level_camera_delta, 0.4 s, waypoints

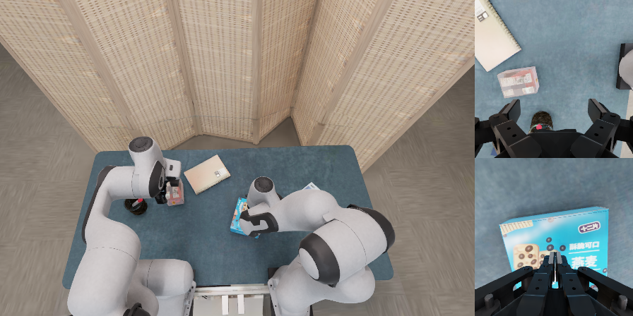R 76 1168 381, -7 100 0, -38 -2 -93, 2. L -279 953 401, -1 100 -3, 1 -3 -100, 85. Camera 1268, 0 86 50, 100 0 0

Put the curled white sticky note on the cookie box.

R497511503503498502498 L500500500
